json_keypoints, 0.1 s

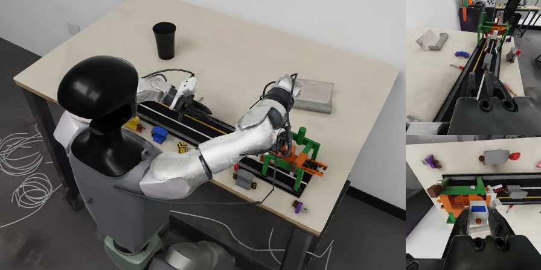R 336 -218 130, 16 1 -99, -1 100 1, 28. L 353 5 94, 33 -85 -42, -93 -36 0, 18. Camera -354 -464 923, 56 39 -73, 57 -82 0
{"right": {"points": [316.4, -219.5, 248.6, 336.5, -241.9, 130.0, 335.8, -194.1, 130.4]}, "left": {"points": [314.1, 106.3, 145.1, 335.5, -2.0, 94.4, 370.9, 11.6, 94.4]}}

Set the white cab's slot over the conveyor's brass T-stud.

{"right": {"points": [316.2, -218.8, 244.9, 335.3, -228.1, 126.4, 335.0, -208.1, 126.4]}, "left": {"points": [314.1, 106.3, 145.1, 335.4, -2.0, 94.4, 371.0, 11.7, 94.4]}}
